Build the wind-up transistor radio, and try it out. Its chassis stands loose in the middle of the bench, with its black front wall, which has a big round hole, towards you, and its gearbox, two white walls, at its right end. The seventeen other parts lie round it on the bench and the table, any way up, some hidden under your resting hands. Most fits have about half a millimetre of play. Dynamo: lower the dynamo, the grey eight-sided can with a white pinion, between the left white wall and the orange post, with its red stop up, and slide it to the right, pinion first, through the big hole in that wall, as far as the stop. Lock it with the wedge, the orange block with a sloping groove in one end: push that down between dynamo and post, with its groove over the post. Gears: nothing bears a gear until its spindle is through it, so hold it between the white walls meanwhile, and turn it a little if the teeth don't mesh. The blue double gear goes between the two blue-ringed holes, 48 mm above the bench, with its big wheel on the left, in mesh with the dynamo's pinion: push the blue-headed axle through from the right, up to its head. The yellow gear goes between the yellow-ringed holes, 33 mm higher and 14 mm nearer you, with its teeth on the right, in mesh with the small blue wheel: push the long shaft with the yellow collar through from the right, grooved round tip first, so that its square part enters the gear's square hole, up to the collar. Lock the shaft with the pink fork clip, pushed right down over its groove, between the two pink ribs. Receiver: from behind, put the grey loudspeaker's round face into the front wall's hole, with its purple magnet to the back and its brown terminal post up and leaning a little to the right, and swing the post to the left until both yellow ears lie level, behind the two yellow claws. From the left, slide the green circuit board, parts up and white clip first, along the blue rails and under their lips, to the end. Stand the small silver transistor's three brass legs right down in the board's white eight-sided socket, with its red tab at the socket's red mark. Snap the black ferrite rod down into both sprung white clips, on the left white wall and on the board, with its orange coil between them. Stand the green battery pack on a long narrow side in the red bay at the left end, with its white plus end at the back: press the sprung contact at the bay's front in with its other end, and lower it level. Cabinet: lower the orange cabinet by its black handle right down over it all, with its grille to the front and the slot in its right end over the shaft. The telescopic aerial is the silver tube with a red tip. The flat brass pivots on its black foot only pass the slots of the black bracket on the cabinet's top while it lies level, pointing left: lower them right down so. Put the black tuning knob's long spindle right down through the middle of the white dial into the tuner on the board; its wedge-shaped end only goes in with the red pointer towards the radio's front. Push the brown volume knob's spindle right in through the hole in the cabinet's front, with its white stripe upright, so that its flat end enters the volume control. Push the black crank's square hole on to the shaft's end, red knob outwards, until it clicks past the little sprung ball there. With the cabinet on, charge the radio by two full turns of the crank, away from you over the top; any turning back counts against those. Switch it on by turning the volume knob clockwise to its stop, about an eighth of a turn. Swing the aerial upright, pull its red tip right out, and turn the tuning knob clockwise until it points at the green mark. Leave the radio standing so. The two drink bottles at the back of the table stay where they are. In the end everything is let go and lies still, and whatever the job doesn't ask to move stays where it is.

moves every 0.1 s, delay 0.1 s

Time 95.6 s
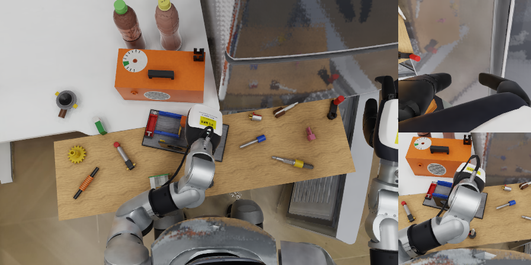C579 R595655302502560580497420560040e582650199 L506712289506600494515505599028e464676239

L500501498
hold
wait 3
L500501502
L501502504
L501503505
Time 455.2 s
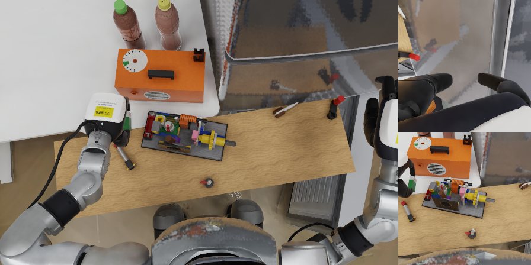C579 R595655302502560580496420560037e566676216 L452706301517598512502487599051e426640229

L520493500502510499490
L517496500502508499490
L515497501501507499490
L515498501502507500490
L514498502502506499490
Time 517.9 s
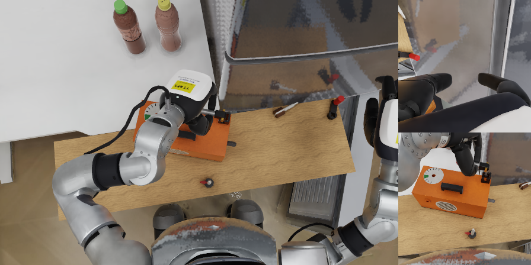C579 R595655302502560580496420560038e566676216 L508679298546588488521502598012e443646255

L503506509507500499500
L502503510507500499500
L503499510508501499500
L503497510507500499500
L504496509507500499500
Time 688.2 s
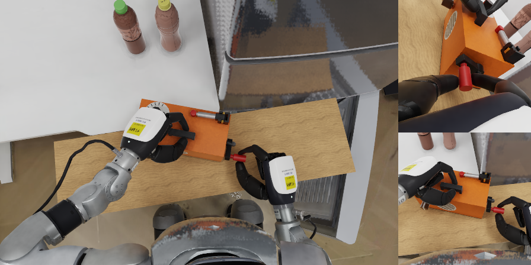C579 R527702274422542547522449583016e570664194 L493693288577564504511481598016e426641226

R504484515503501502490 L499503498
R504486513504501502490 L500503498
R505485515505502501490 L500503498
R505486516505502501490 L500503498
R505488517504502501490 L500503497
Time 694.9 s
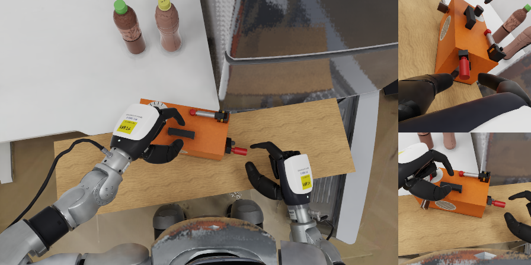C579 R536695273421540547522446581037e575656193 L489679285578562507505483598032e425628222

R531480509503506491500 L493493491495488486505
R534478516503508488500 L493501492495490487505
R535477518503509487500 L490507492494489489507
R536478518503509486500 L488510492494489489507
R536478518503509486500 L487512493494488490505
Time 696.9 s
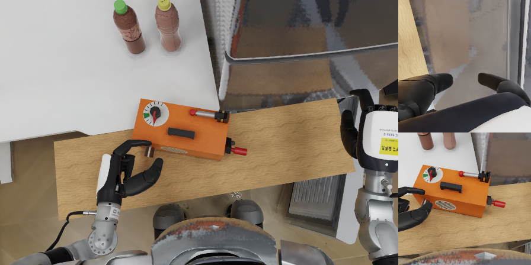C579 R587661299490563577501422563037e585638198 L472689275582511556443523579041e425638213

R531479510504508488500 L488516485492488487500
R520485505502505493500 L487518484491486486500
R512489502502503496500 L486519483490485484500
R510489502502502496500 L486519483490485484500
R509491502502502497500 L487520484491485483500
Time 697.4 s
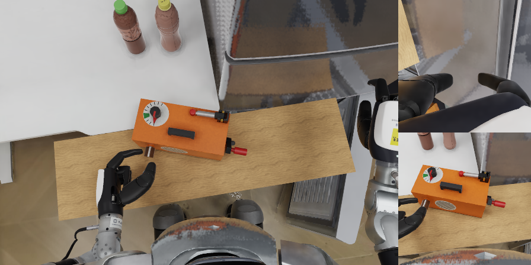C579 R592658301498562579498421562037e586638200 L465694272569500572434541563041e427645209

R509491502502502497500 L488520484490485483500
R507492501502502497500 L491522487490485484500
R504494501 L493523489490485484500
R502496501 L501521494492490488500
L506517496493496493500
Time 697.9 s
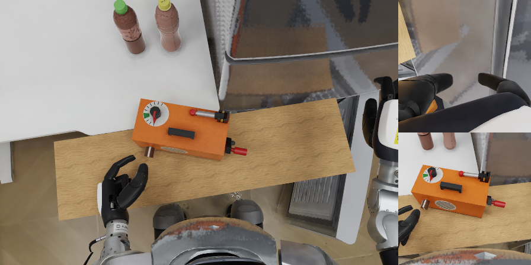C579 R595656302502560580497420560037e586638200 L460700271549492587433561543041e429652205

L509514497495500497500
L511513496495501498500
L511512495496501497500
L509511496496501498500
L509511496496501498500
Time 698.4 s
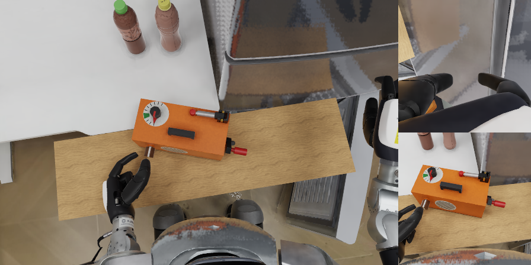C579 R594655302502560580497420560037e586638201 L462703274546492588434564540041e431655206

L510510496496501498500
L508509494496501499500
L507507492497502499500
L506506491497502499500
L506505491497502499500
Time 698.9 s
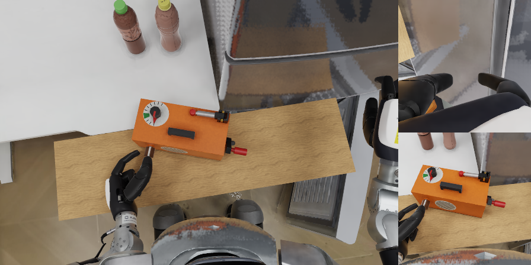C579 R594655302502560580497420560037e586638201 L463704276545492589434564539041e431657207

L506505491497502499500
L506505491497502499500
L506504492498502499500
L505503494
L504501497
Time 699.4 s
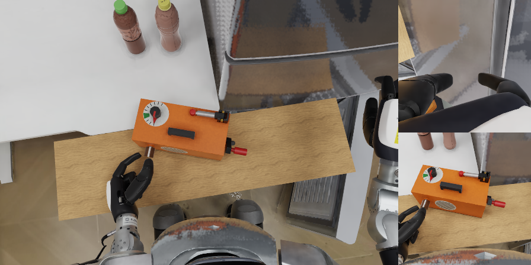C579 R594655302502560580497420560037e586638201 L463706274546494589435566538041e431657206

L503499498
hold
hold
hold
hold
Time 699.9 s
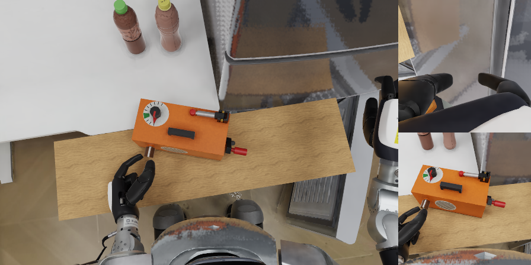C579 R594655302502560580497420560037e586638201 L464705273547494588435566539041e431657206

L501500503500500502500
L503501505501500503500
L505501506501500503500
L505500507501500504500
L503500508501500505500
L504500507501501505500
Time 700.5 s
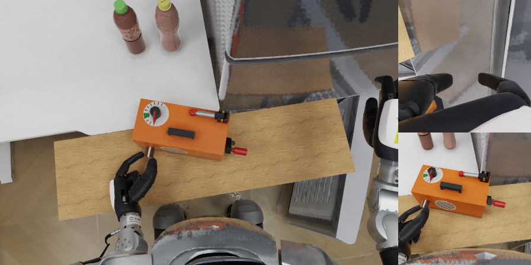C579 R594655302502560580497420560037e586638201 L465706275546496588432563539041e432659207

L505499507501501504500
L505500508502500504500
L505499508502500504500
L503499506501500503500
L500499503
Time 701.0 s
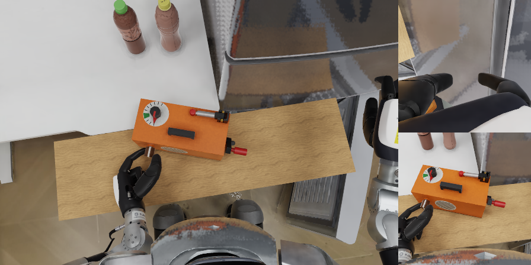C579 R594655302502560580497420560037e586638201 L467706278547497588429558540041e433661208

L501499502
L501498503
L500498503
L500498503
L500498502
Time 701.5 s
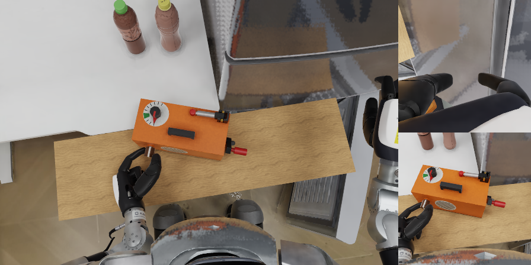C579 R594655302502560580497420560037e586638201 L467706278547498588429558539042e433661208

hold
L500500501500500500460
L500500500500500500460
L500500500500500500481
L500500500500500500481
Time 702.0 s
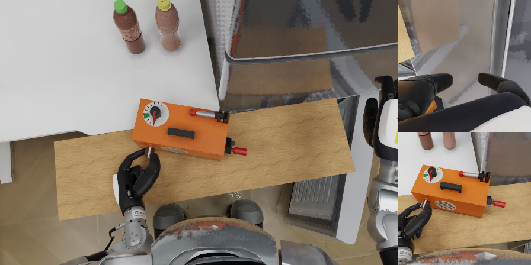C579 R594655302502560580497420560037e586638201 L467706278547497588429558540025e434661208

L500501500500500500481
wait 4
L500500501501500506490
L500500502503500511490
L500500502504500516490
L500500501504500518490
L500500500504500519490
L500500500504501519490
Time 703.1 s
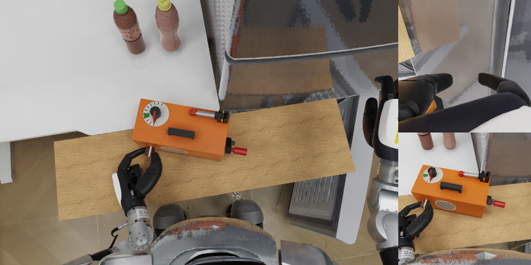C579 R594655302502560580497420560037e586638201 L467706279546503589419542541025e436664208

L500500500504501518490
L500500500504500518490e509507487
L500500500504500518490e511508484
L499499501504500519490
L500500501504501520490
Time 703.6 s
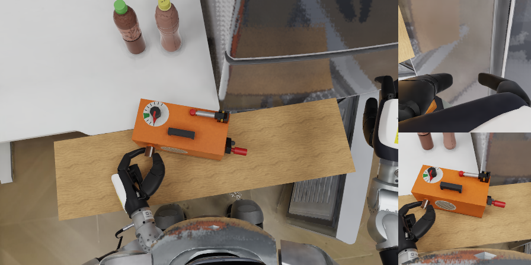C579 R594655302502560580497420560037e586638201 L467706279544510589411518542025e440667204

L500500499503501519490
L500500499503501519490e512506488
L500500499503500518490e514507485
L500499500505500519490
L500500500504501519490
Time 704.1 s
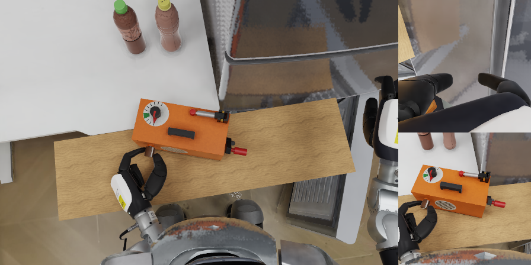C579 R594655302502560580497420560037e586638201 L467706279540517590409493542025e444670201

L500501499504501519490
L500501498503500518490e513505490
L500501498502500513490e511504489
L500499500501501507490
L500500500500501503490
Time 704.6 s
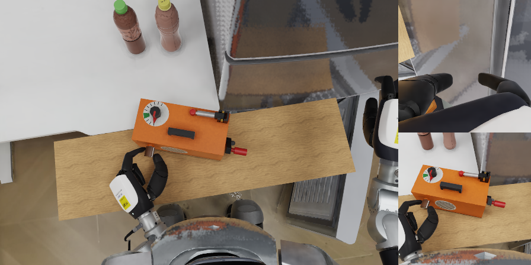C579 R594655302502560580497420560038e586638201 L467706279537522590413474542025e448672199

hold
hold
hold
hold
L501501499501500506490
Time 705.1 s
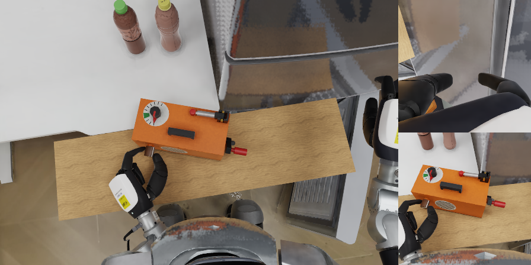C579 R594655302502560580497420560038e586638201 L467706279537522590413473542025e448672199

L501501498502500511490
L500501498502500510490
L501500499501501506490e505501495
L501500499e504500495
hold
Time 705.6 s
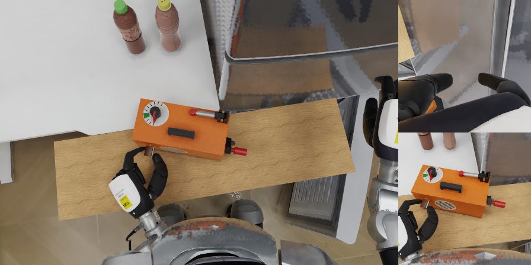C579 R594655302502560580497420560038e586638201 L467706279534524591416464541025e449673199

hold
hold
hold
L502501498500500500529
L502502498500499499529
L502502498500499499522
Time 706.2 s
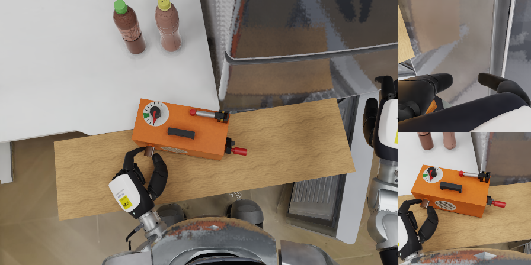C579 R594655302502560580497420560038e586638201 L467706278534525591417463542038e450673198

L501501499500499498506e506501495
Le505500495
L501497502
L501497503
L501498502
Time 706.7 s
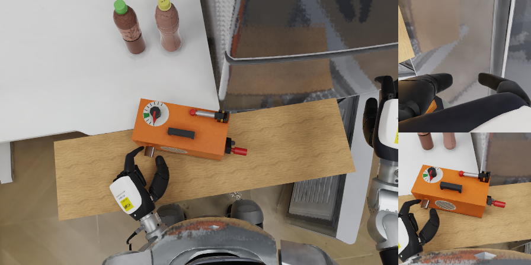C579 R594655302502560580497420560038e586638201 L468707278534526591417463542041e452673197

L501498502
hold
hold
hold
hold
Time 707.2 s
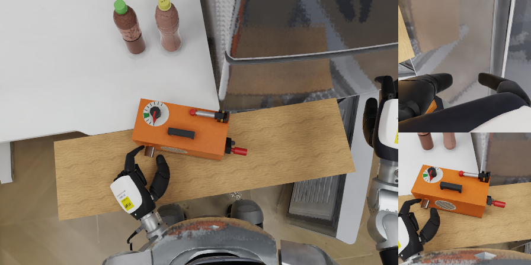C579 R594655302502560580497420560038e586638201 L468706278534524591416464541041e452673197

hold
L498496497
L498492495
L497487492
L496484491e502489479
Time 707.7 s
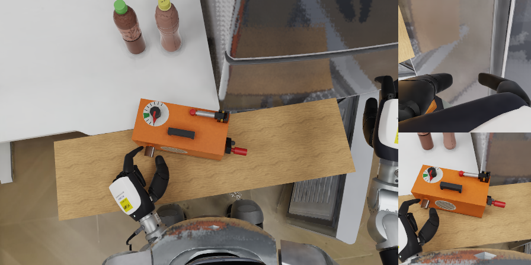C579 R594655302502560580497420560038e586638201 L467704277534524591416465541041e451671194

L495480489e504485474
L495474489
L498469493502507501500
L501468495501513500500
L504473501499518499500e474471495
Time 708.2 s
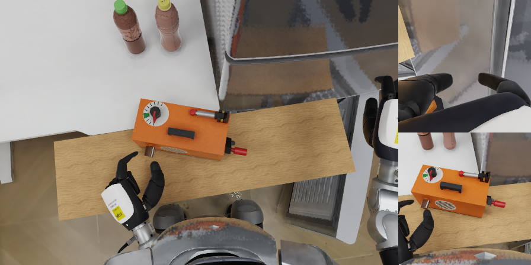C579 R594655302502560580497420560038e586638201 L466695272540525588419465547041e448663188

L507479506499520497500e474474503
L508484511499520498496
L509488512498521499500
L508491513497521500500
L508490515497521501500
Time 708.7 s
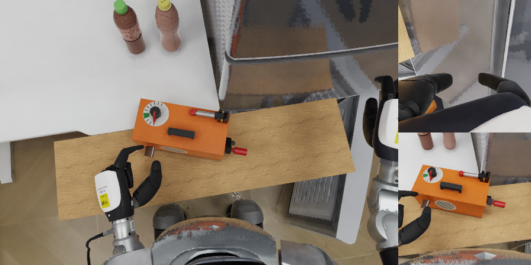C579 R594655302502560580497420560038e586638201 L470690275566529569438469572041e436653191

L508491516497520502494
L506493517497519504494
L506494517497519506500
L505493518497519507500
L506492519497518508495
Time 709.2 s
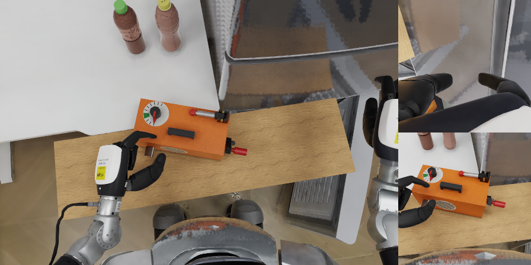C579 R594655302502560580497420560038e586638201 L476687280583537541468472590037e428646202

L505491520497517509495
L505491520496516510500
L504491521496515511500
L504491521497513511500
L502492521497510511500
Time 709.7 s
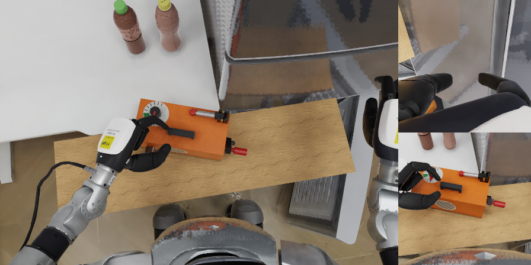C579 R594655302502560580497420560038e586638201 L482685287585551513499476597031e425642213

L501494519497508511500
L500493519497507511500
L499492520498506511500
L500491520498505510500
L501491520498504510500
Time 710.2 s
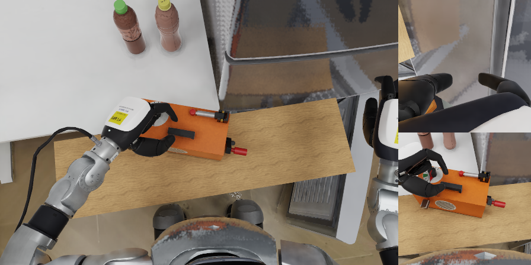C579 R594655302502560580497420560038e586638201 L486684291577564496519483597031e425643222

L501490521498503510500
L501490522498503512500
L501490523498503513500
L503491524498502514500
L504492525497501514500
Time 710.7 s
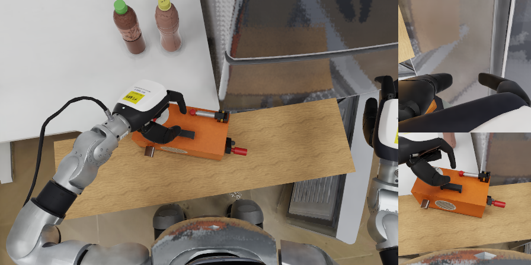C579 R594655302502560580497420560038e586638201 L491682296564575483532494594031e428644233

L506496527497500516500
L506499527497499516500
L501499523498498511500
L497502517500496506500
L496502514502496502500
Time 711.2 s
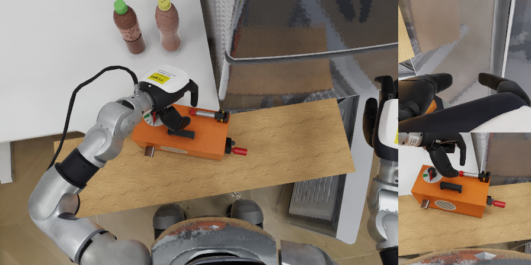C579 R594655302502560580497420560038e586638201 L495686301547584473537509592031e434645246

L499499514504497500500
L500496515505497499500
L500494515505497499500
L500493515505497499500
L499494515505497499500
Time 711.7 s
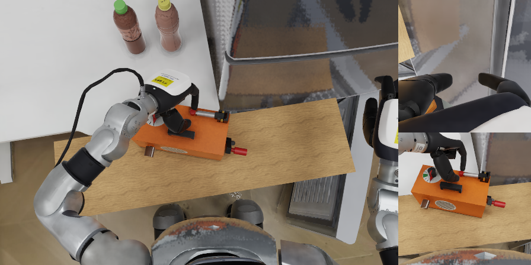C579 R594655302502560580497420560038e586638201 L496691301545585473537510592031e436646247

L499495514504497499500
L499495512503497499500
L499490514504497499500
L498488514504497499500
L497488513504496499500
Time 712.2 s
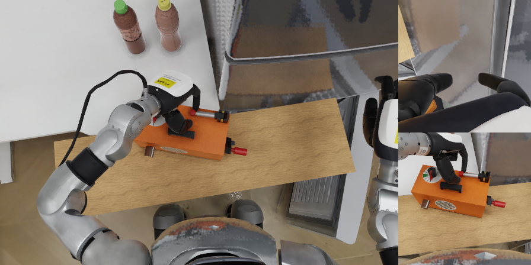C579 R594655302502560580497420560038e586638201 L497693301544585473537510592031e436647248

L497487513504497498500
L497487513504497498500
L497487513504497498500
L498487511503497499500
L499489509503498499500
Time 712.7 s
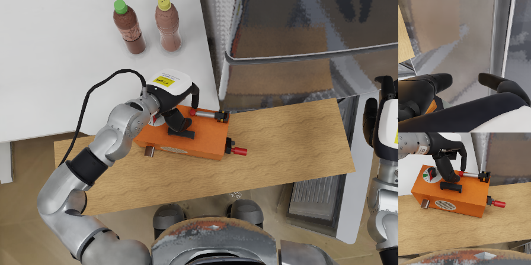C579 R594655302502560580497420560038e586638201 L496692303545586475535508593031e436647248

L499493506
L500497502
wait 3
L502502499
L502505499
L502506498
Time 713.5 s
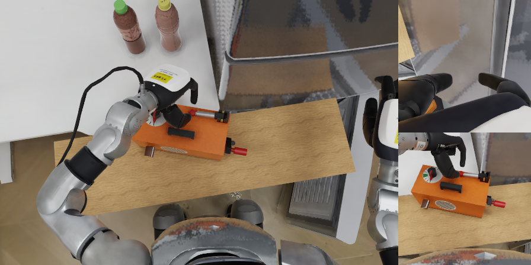C579 R594655302502560580497420560038e586638201 L496690304546586478534506594031e436647248

L502509497
L502511496
L502510496
L502510496
L502511496
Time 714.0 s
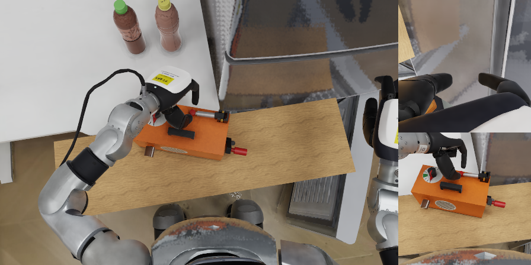C579 R594655302502560580497420560038e586638201 L497693304547586478534506594031e437648248

L502510496
L501508496
L501506497
L501505497
L501505497
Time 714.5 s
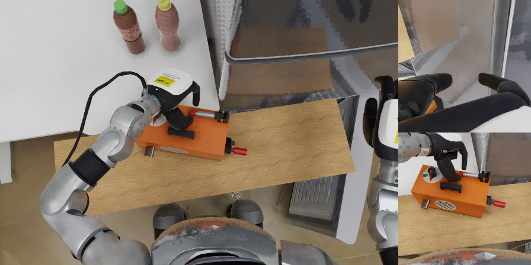C579 R594655302502560580497420560038e586638201 L497694304547586478534506594031e437649247

L500504497
L500503498
L500502499
hold
L500501500500500500481
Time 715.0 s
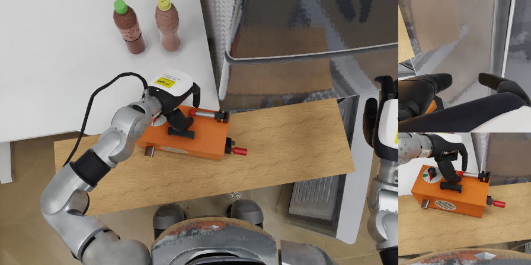C579 R594655302502560580497420560038e586638201 L497695303546586477534506594031e437649247

L500500500500500500481
L500500500500500500495
hold
hold
hold
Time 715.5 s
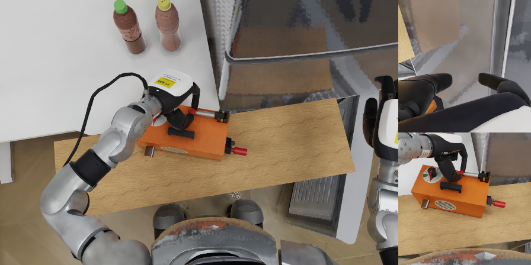C579 R594655302502560580497420560038e586638201 L497695303546586478534506594015e437649247

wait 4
L500492499498501493500
L501484500496501486500
L504476499495501480500
L507473498495501478500
L510471498496501478500
L513469497497501477500
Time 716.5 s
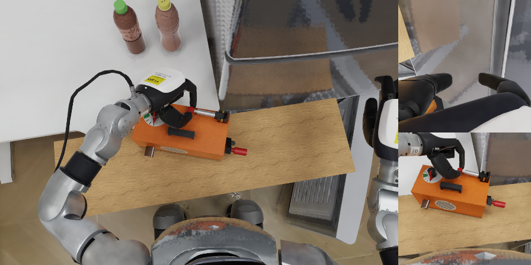C579 R594655302502560580497420560038e586638201 L497690303563573474534504594015e435651244

L517468496497502476500
L519468496497502476500
L521470495496502476500
L521472494496502476500
L523474493496502475500
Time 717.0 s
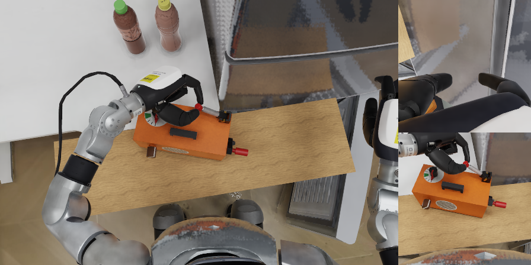C579 R594655302502560580497420560038e586638201 L503681302582550471534498594015e437655243

L523477493496502476500
L524480493496502476500
L523485493495501478500
L523490493494501478500
L523493493494501479500
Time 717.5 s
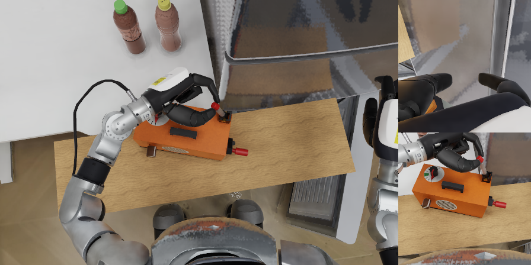C579 R594655302502560580497420560038e586638201 L513674301593520468534491594015e441661243

L515489495496501485500
L506485497497500491500
L501480498498500494500
L503474498498500493500
L503471497499501493500
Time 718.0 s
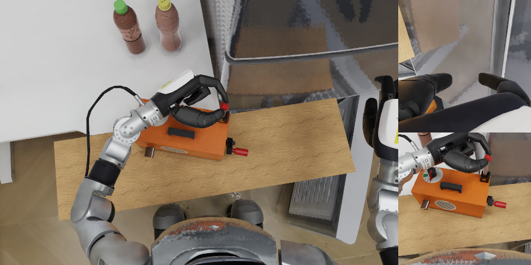C579 R594655302502560580497420560038e586638201 L516671300595507469532490594015e444665242

L503472497499501494500
L503478497500501495500
L503484497500501495500
L503488497500502496500
L503490498500502496500
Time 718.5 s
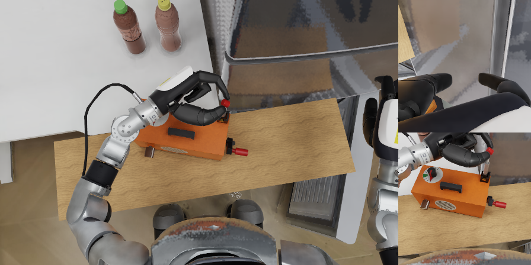C579 R594655302502560580497420560039e586638201 L516666300595505469531490594015e443664242

L503491498500501496500
L502491497500501496500
L502492497
L501495498
L501497498
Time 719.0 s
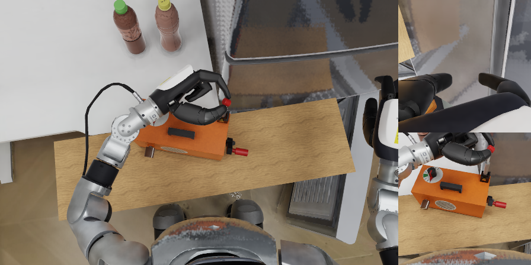C579 R594655302502560580497420560039e586638201 L517664300595502469531489594015e443664242

L501499499
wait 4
L500498499
L501496499
L501496499
L501498500
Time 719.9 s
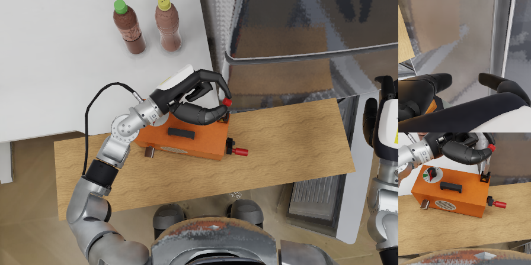C579 R594655302502560580497420560039e586638201 L517663299595501468532488594015e443663242

hold
hold
L500499500
L499498500
hold
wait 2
